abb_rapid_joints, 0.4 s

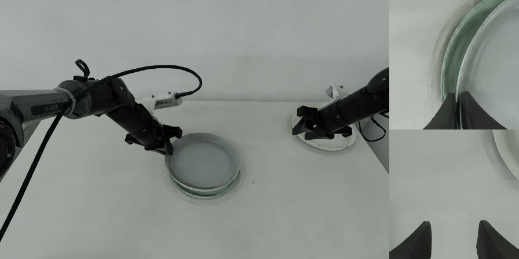R joints -6 112 -78 34 45 -16, 447 -256 88, 35 33 -88, -11 -92 -39, 32. L joints -17 115 -80 -35 45 15, 408 90 63, 18 -44 -88, -23 -89 39, 2. Camera 9 33 523, 72 -2 -70, 0 -100 2
T_ROB_R: MoveAbsJ [-5.5,111.8,-78.0,33.7,44.9,-16.1], vmax, fine, tool0;
T_ROB_R: g_MoveTo 31.6;
T_ROB_L: MoveAbsJ [-16.9,114.9,-80.1,-35.0,45.3,15.3], vmax, fine, tool0;
T_ROB_L: g_MoveTo 2.4;

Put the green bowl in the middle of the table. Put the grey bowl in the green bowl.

T_ROB_R: MoveAbsJ [-12.8,113.0,-80.8,32.8,46.0,-14.0], vmax, fine, tool0;
T_ROB_R: g_MoveTo 32.8;
T_ROB_L: MoveAbsJ [-16.7,115.1,-80.6,-35.2,44.6,15.7], vmax, fine, tool0;
T_ROB_L: g_MoveTo 0.0;
